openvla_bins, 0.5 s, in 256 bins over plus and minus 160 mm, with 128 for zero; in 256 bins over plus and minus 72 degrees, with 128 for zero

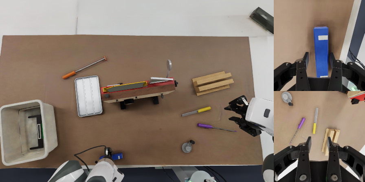R 359 86 554, -6 5 100, -40 -92 3, 39. L -147 374 817, -3 15 99, 12 98 -15, 49. Camera 885, 3 -13 -99

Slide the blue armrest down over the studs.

128 128 128 128 128 128 115 128 128 128 128 128 128 29
